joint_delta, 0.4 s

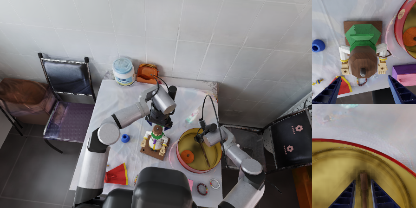R joints -67 -57 79 -72 -80 44 -75, 499 -273 36, 35 12 -93, 34 -94 0, 26. L joints -113 29 -86 -53 111 90 53, 440 10 285, 0 0 -100, -24 -97 0, 75. Camera 28 0 1264, 49 3 -87, 11 -99 2

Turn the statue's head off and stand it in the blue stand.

R478464493449498526519501 L523499489480488472486499
